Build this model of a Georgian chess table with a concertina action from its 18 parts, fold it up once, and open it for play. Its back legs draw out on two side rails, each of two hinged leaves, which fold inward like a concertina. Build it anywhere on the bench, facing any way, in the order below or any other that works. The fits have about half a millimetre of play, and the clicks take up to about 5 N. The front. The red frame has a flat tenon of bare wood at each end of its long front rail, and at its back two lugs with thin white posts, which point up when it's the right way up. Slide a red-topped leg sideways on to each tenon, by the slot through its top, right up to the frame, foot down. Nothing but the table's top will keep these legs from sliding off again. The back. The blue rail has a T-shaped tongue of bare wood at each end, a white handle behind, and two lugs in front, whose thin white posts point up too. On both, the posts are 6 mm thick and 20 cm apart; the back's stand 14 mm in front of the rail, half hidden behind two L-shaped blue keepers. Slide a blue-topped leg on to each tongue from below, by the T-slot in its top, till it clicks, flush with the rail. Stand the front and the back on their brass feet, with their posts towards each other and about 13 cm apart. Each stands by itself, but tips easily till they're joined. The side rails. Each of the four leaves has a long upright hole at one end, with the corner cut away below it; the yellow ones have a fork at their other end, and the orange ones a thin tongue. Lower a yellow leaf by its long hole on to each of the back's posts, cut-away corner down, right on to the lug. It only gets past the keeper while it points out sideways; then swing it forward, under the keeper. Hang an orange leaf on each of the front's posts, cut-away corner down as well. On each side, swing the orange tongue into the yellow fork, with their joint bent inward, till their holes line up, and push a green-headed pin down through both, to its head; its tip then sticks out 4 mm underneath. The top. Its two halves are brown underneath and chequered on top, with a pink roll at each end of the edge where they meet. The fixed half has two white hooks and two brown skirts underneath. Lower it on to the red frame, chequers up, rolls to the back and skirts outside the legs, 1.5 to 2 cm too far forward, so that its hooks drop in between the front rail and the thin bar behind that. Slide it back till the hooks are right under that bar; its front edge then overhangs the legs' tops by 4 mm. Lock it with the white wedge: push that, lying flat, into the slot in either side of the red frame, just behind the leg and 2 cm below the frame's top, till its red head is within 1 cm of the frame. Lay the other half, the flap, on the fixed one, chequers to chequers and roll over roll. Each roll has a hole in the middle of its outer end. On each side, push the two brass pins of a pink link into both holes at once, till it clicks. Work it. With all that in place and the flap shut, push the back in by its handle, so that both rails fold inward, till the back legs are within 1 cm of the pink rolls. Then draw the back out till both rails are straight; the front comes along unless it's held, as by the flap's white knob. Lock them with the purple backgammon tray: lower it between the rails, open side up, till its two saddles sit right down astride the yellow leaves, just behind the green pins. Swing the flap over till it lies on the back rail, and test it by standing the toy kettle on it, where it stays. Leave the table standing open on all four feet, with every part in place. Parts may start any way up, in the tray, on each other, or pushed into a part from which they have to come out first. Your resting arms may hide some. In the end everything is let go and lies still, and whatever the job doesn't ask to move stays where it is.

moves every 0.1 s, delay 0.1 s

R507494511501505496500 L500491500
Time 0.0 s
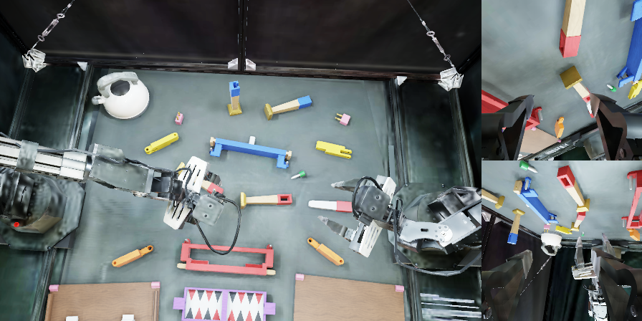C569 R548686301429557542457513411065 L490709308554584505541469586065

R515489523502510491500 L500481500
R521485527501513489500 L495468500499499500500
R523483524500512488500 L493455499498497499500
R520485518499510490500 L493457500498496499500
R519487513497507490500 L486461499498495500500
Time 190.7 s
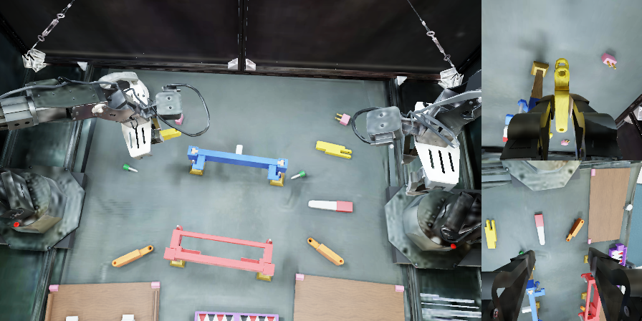C569 R579658305493597478485477404057 L460696340535593509484496599014

L520481476499520503490
L518492479498518505490
L514498485498512504490
L512503490498507503490
L510505494499505503490
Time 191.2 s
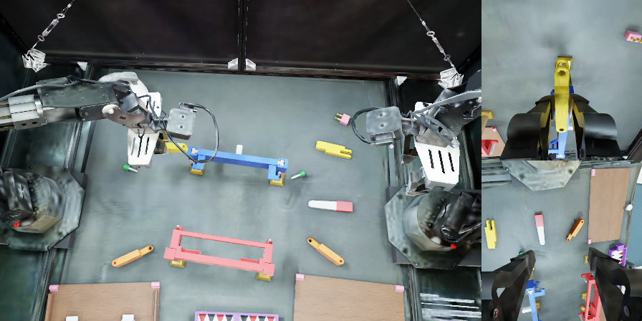C569 R579658305493597478485477404057 L464692332529596499509498600014

L510506495499504503490
L509504496499504502490
L509504497499503500490
L508504498
L508505499
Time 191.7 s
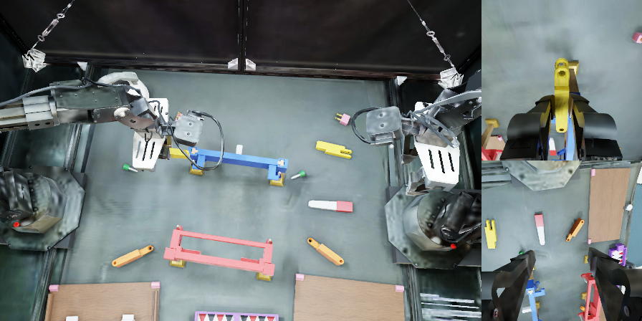C569 R579658305493597478485477404057 L465696330525597496513501599014

L506505499
L504504499
L504502498
L504501498
L504501498
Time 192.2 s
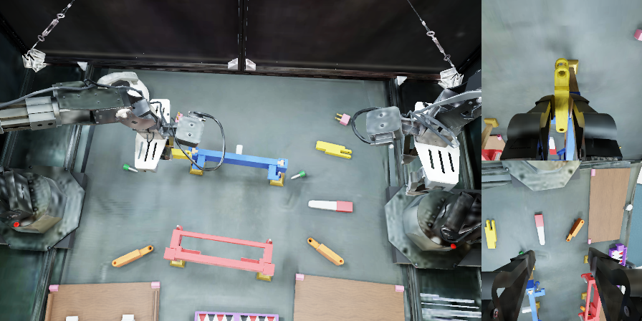C569 R579658305493597478485477404057 L466697330526597496513500599014

L504501498
L503500499
L502500499
L502500499
L502499500
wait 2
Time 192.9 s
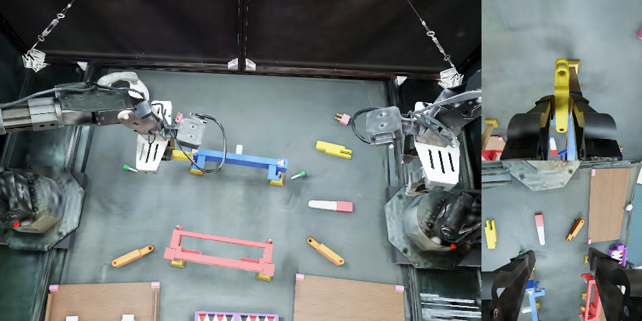C569 R579658305493597478485477404057 L467697330526597496514501599014

hold
hold
hold
L501498500
L501498500
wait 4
L500502500
L500502500
L500505500
L500506500
L499508500
L498510499
L496511499
L496512498
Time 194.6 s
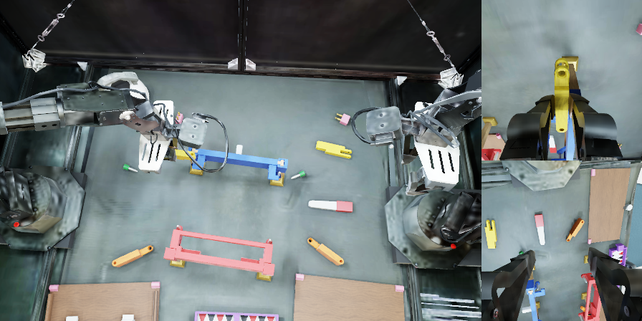C569 R579658305493597478485477404057 L468698330527596497513500599014

L496512499
L496511498
L495509498
L495507498
L495506498
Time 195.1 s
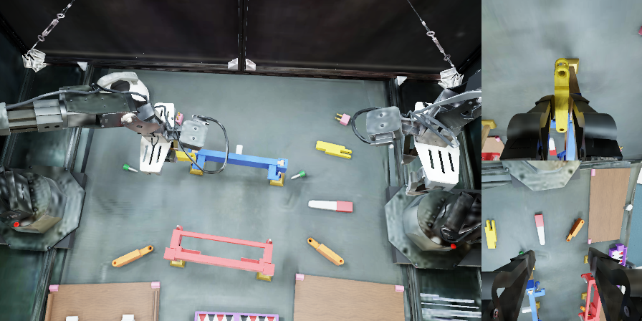C569 R579658305493597478485477404057 L468700330527596497513500599014

L496506499
L496506499
L497504499
L497503500
L498502500
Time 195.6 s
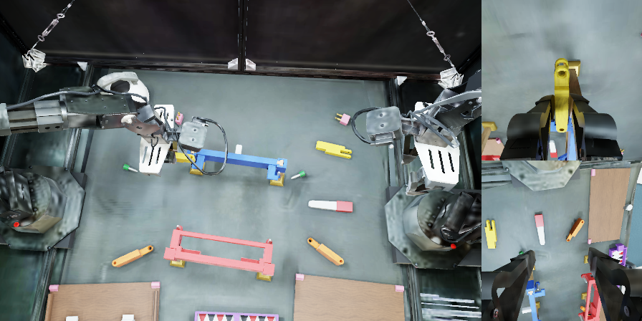C569 R579658305493597478485477404057 L467701330526596496514500599014

hold
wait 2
L500504500
L501507501
L501509501
L501508501
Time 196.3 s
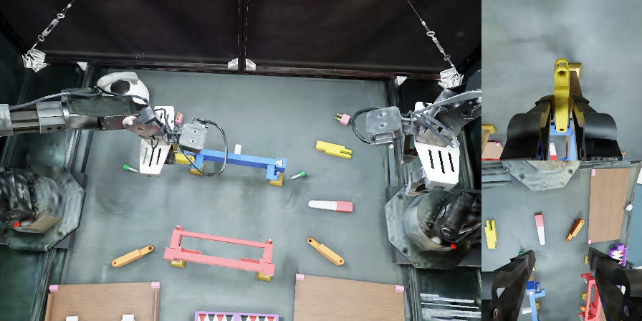C569 R579658305493597478485477404057 L467703330526597496514501599014

L502506500
L502506500
L502507501
L501505501
L501503500
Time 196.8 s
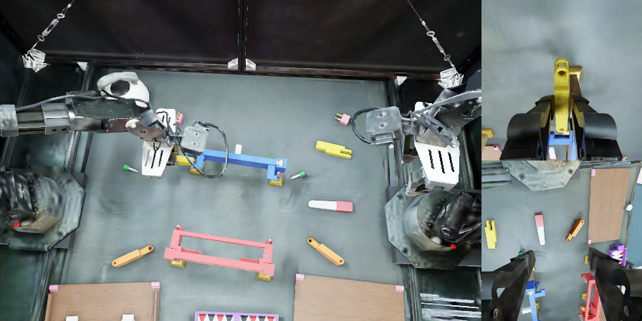C569 R579658305493597478485477404057 L467706330526596496514500599014

L500502499
L499502500
L499502500
L499503500
L499502499
L500502499
hold
L499502500
hold
hold
L500499500
L500498500
L499499500500500501514
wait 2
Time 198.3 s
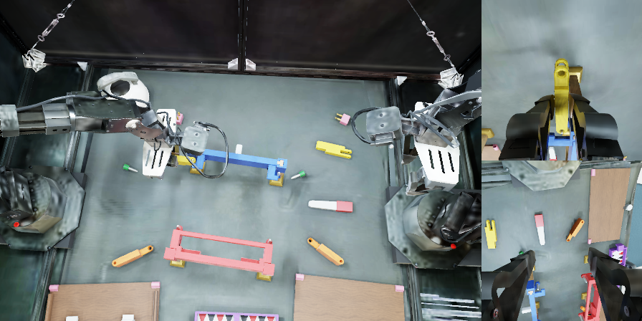C569 R579658305493597478485477404057 L467707330526597496514501599020

L502497500501500500493
L502496500501500499491
L503496500501500499494
L503496500
L503496500
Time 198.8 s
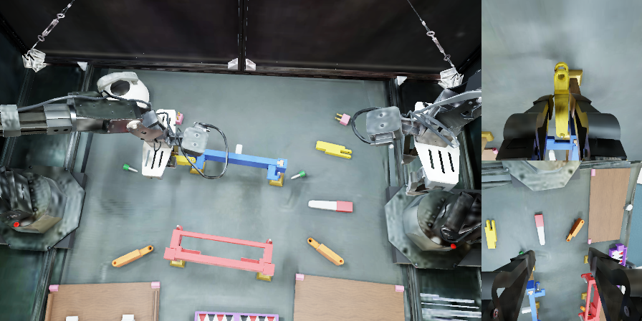C569 R579658305493597478485477404057 L467707330524597496514500599018

L503496500
L501497498501493499500
L500498496502486499500
L499499493502481499500
L496502491501480500500
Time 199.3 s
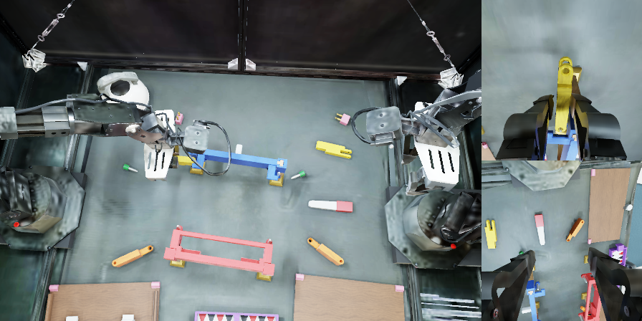C569 R579658305493597478485477404057 L468706329526597500502499600018

L495502491500480500500
L494503492500480500500
L495503491501480500500
L495504491501480501500
L497504490501481501500
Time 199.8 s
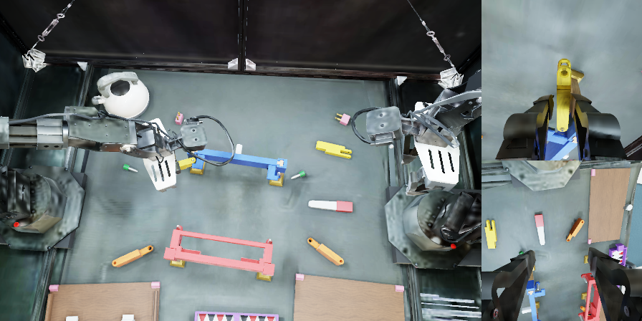C569 R579658305493597478485477404057 L467706325526596509468500595018

L497503491500481501500
L498503492500480502500
L499504492500480502500
L502503492501480501500
L504502493501480501500
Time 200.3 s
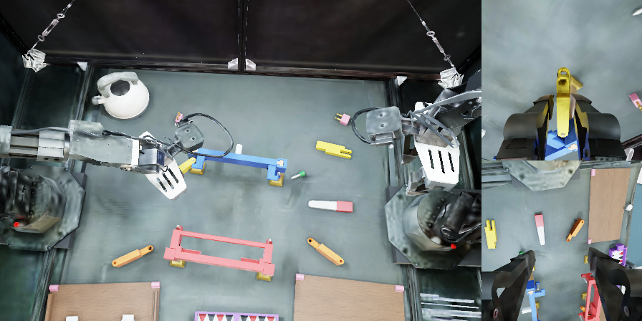C569 R579658305493597478485477404057 L467706320522596516438501579018

L505502493501480501500
L506502493501480501500
L508502495501480501500
L509501495501480501500
L509502497501480501500
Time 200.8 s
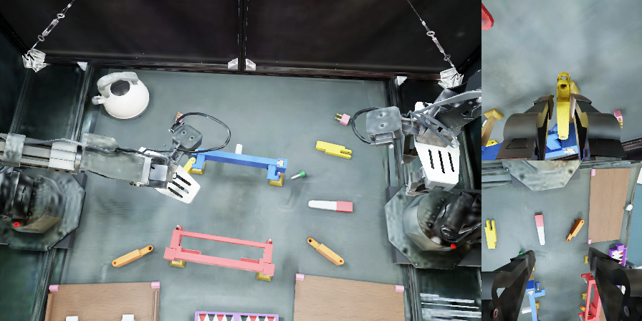C569 R579658305493597478485477404057 L470706316516596522416502554018

L509501498501480501500
L510502499501479502500
L509501499501480502500
L506501500501487501500
L505501501501489501500
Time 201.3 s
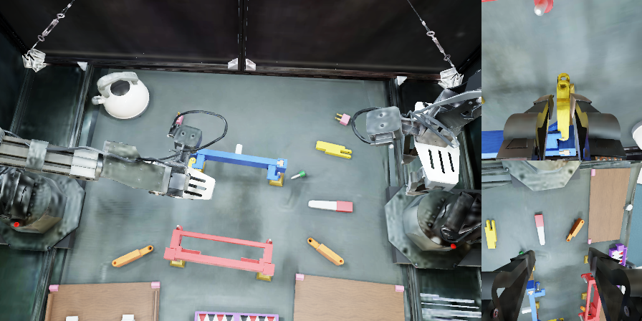C569 R579658305493597478485477404057 L474706314508596525403501524018

L506501502501487501500
L505502502501487501500
L506501501501486501500
L507501502500485501500
L504501501500490501500
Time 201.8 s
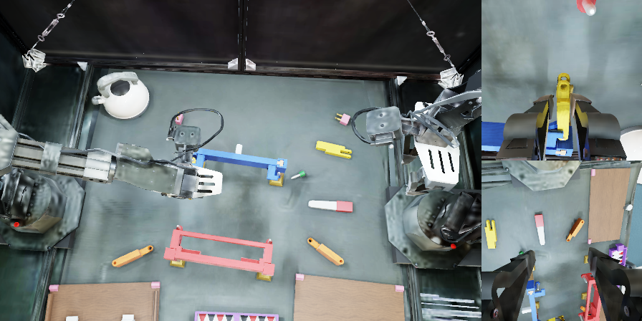C569 R579658305493597478485477404057 L477706314503596526400502503018

L501501502501496501500
L499501503
L499501503
L499501502
L499501502
hold
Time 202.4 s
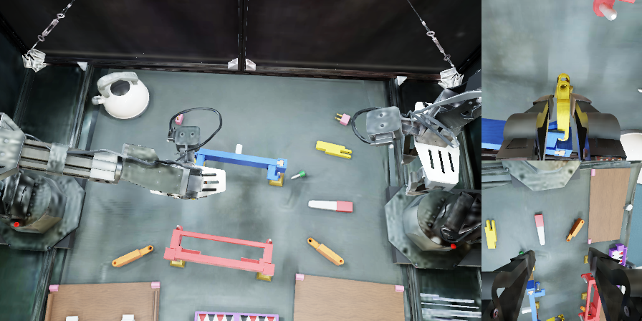C569 R579658305493597478485477404057 L478706314501596527400502497018

hold
hold
hold
R497503504501501500490 L499500500500500501512
R494506506501501500490 L500500500500500500512
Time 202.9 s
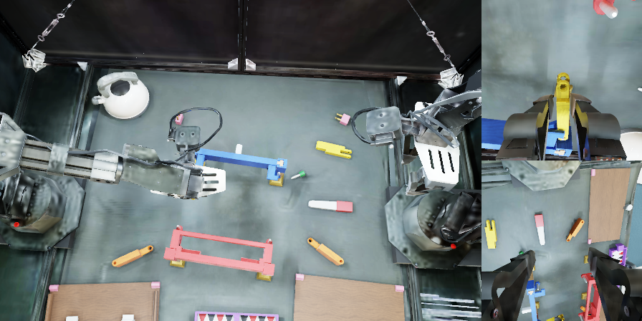C569 R578658305493597478485477404056 L478707314500596527400501497020

R493508508501501500494 L500501500500500500508
R494508507
R495508507
R496508507500501499500
R496507507
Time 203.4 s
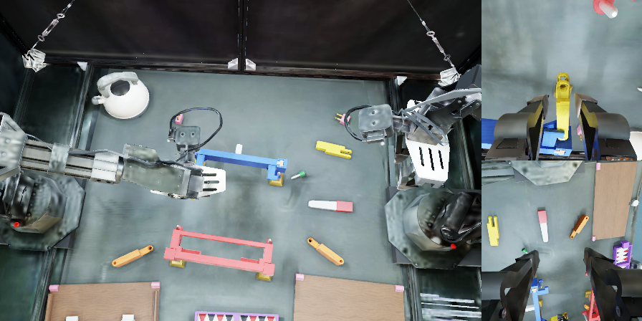C569 R576660307492597479484478404048 L478707314500596527400501497030

R496506507501502499500
R498505506
R500504503
R501502502
R501501502
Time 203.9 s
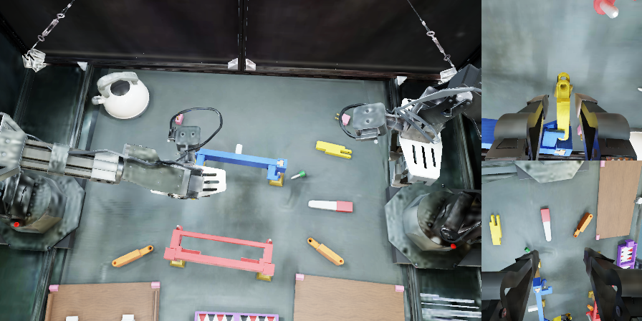C569 R575662309492598480483479404048 L478707314500596527400501497030

R501501502
R501501502
hold
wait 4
R493511508500501500500 L499492498
R486520517502502500500 L500484496
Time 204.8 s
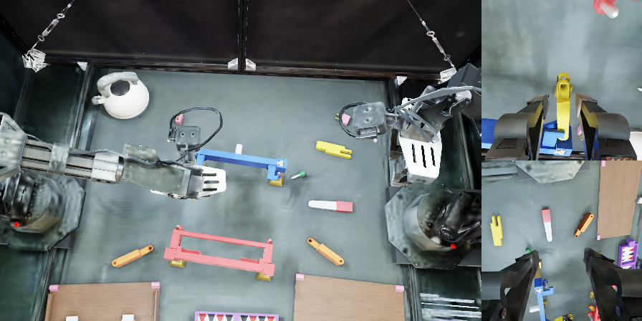C569 R575663309492598480482479404048 L478707314500596527400501497030

R488518516 L501484496
R488520518502502500500 L503478495
R487524521503502500500 L503474494
R485529525503503500500 L503470493
R489520517503502500500 L503477495
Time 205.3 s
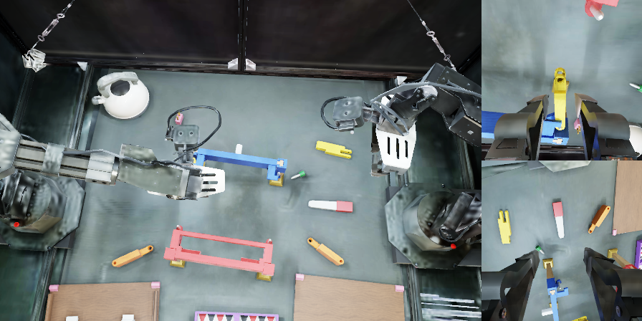C569 R569672317493598483478482404048 L477701313498596528400499497030

R492521517503501500500 L504485497
R492525520504501500500 L504491499
R490531524504501500500 L503492499
R493521518503501500500 L502493499
R495522517503501500500 L503493499
